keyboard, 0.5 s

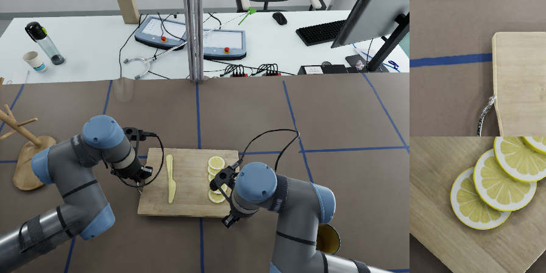R 106 731 148, 1 100 -1, 74 0 67, 53. L -229 725 262, -1 100 0, 100 1 -5, 7. Camera 759, 0 86 51, 100 0 0

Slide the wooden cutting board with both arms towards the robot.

R> d18 s14 q1 x38 L> d15 f1 s22 q1 x7
